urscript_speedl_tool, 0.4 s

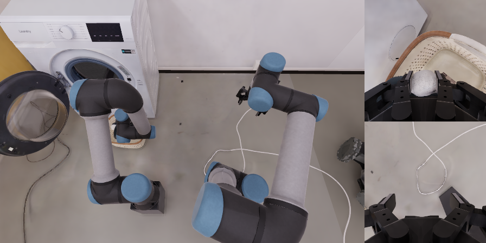R 295 754 483, 1 100 2, 74 0 -67, 85. L -357 1182 660, -3 93 37, 47 34 -82, 33. Camera 1373, -1 87 48, 100 1 0

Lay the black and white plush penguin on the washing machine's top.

speedl(in_tool([0.000, 0.000, 0.000, 0.00, 0.00, 0.00]), a=5) # right
rq_move(0) # right
speedl(in_tool([0.000, -0.081, -0.069, 0.01, 0.06, -0.17]), a=5) # left
rq_move(255) # left
